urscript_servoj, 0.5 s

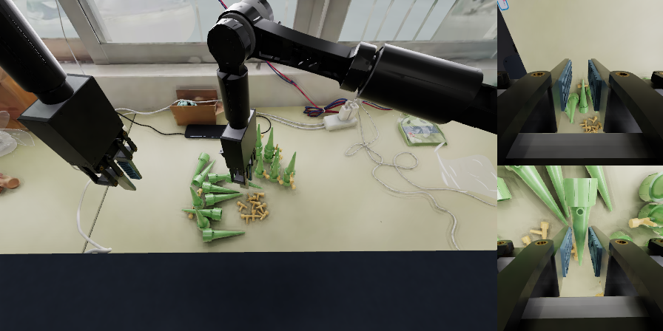R joints 9 105 -49 98 97 -7, 403 6 52, -2 -6 -100, 95 -31 0, 19. L joints -32 43 -104 63 -107 37, 338 241 166, 0 0 -100, 99 -15 0, 18. Torso joints 54. Base. Head 0 56. Camera 109 2 543, 57 0 -82, -1 -100 0
servoj([0.1597, 1.8409, -0.8558, 1.7060, 1.6982, -0.1242]) # right
rq_move(199) # right
servoj([-0.5530, 0.7517, -1.8194, 1.0933, -1.8626, 0.6522]) # left
rq_move(201) # left
set_torso([0.054])
set_base([0.000, 0.000, 0.0000])
set_head([-0.0009, 0.9695])

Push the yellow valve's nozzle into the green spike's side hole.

servoj([0.3173, 1.5460, -1.3131, 1.8696, 1.7238, 0.0469]) # right
rq_move(212) # right
servoj([-0.5531, 0.8328, -1.7759, 1.0884, -1.8410, 0.6174]) # left
rq_move(196) # left
set_base([0.000, 0.000, 0.0014])
set_head([-0.0001, 0.9681])
